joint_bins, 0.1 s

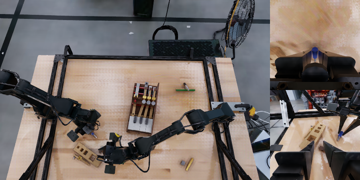R joints 25 146 108 4 24 16, -200 169 45, 7 86 -51, 100 -8 1, 23. L joints -14 76 27 -22 10 26, -93 232 18, -26 -29 -92, 75 -67 0, 11. Camera -321 20 1040, 42 -1 -91, 1 -100 2

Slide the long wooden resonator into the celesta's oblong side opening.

128 128 128 128 128 128 73 128 129 128 129 128 128 0
